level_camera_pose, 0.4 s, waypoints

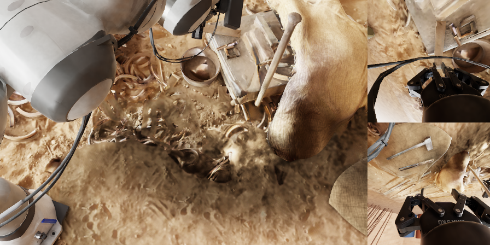R 531 513 188, 17 87 47, -95 1 33, 88. L 63 822 651, 3 96 29, -15 29 -95, 23. Camera 907, 2 92 39, 100 -2 0
R633628297517587547405501533088 L516705413503596529485529405023

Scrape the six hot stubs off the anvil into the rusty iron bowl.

L525705423529590532441543431000
